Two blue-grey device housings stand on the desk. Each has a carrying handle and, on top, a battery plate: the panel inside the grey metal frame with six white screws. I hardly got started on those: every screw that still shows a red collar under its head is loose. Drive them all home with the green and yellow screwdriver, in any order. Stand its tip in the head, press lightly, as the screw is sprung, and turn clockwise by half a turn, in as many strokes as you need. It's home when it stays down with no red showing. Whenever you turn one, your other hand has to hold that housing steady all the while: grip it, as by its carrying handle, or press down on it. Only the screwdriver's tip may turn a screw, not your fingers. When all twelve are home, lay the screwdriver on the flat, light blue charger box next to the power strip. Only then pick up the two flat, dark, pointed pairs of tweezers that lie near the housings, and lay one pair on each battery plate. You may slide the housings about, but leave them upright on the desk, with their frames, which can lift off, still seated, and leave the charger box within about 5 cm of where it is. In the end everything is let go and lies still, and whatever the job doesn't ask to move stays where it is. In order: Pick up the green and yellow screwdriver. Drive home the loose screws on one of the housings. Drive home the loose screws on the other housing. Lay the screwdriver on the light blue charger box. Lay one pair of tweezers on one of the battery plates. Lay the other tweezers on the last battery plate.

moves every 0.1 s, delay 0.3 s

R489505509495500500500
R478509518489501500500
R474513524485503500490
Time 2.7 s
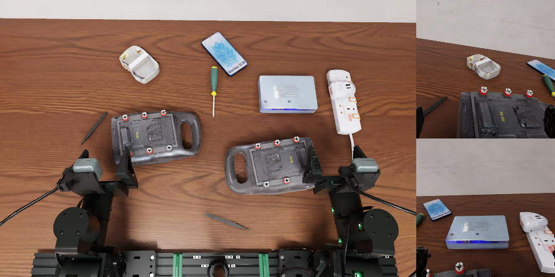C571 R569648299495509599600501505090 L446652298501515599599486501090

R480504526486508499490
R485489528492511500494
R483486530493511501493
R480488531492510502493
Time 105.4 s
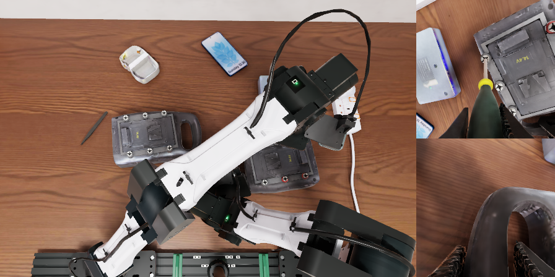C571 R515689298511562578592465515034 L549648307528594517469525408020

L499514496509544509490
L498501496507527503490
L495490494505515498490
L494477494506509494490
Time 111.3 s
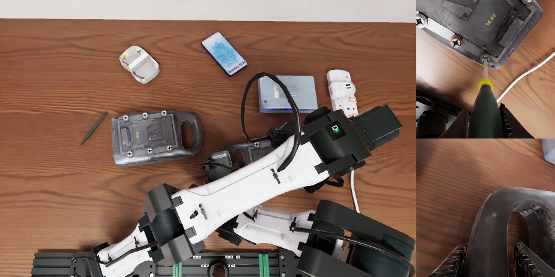C571 R515689298511562578592465515034 L556647285523597507573478565020

L496526499516585513490
L496525499516586513490
L496525499516586513490
L496525500516586513490
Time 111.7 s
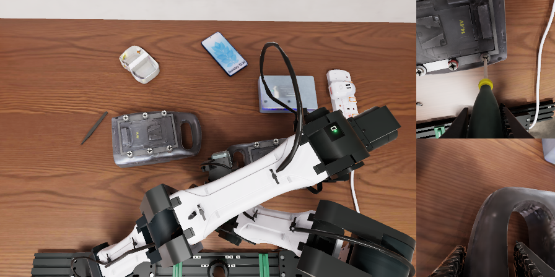C571 R515689298511562578592465515034 L556647284523597507597478486020

L496525500516586513490
L497525500516587512490
L497525500516587512490
L497525499516587512490
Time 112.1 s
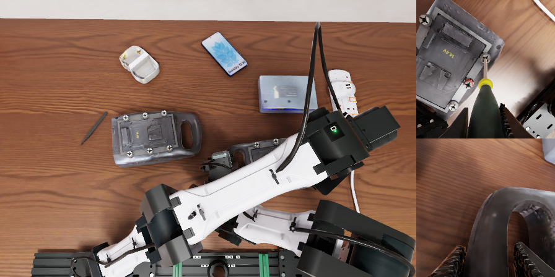C571 R515689298511562578592465515034 L555647284522597508557493418020

L498525498515586513490
L499525498515586513490
L500525498515586513490
L501524498515587512490
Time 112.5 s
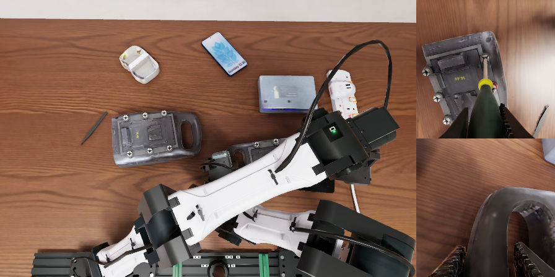C571 R515689298511562578592465515034 L554647284522597509479514403020

L501525497512577512490
L500525497510567511490
L499512497508546506490
L497499496506528500490
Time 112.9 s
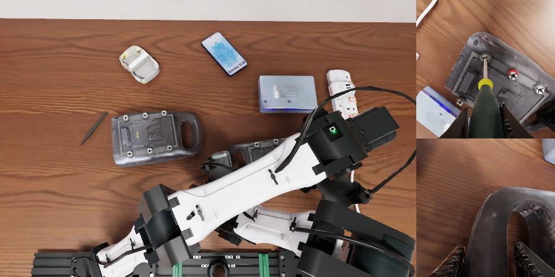C571 R515689298511562578592465515034 L553647285523597510416525451020

L494487495504516496490
L493475495504509493490
L487478495500502497490
L484484496497497502490
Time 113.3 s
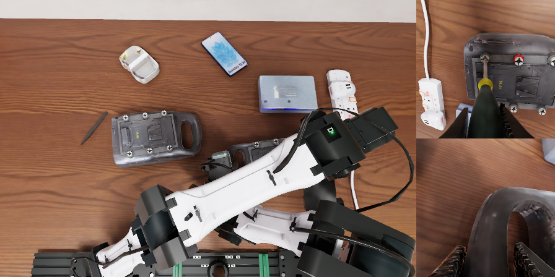C571 R515689298511562578592465515034 L553647285524596511404525493020

L486493497495496504490
L491496501495494502490
L494501504495494503490
L492504503494494504490
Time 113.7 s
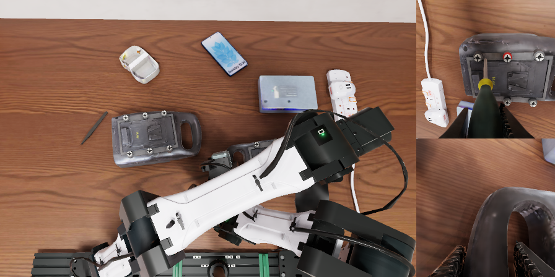C571 R515689298511562578592465515034 L548642283523597510403524495020

L496505503495494504490
L497505502495496503490
L500504502492474500490
L502503502489452497490
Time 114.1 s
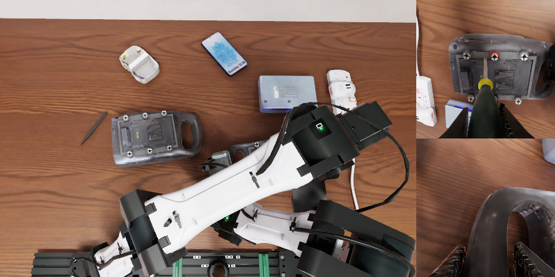C571 R515689298511562578592465515034 L545641283519598508403520489020

L503504502486433496490
L503505502484424495490
L503504502484420495490
L502505501483418495490
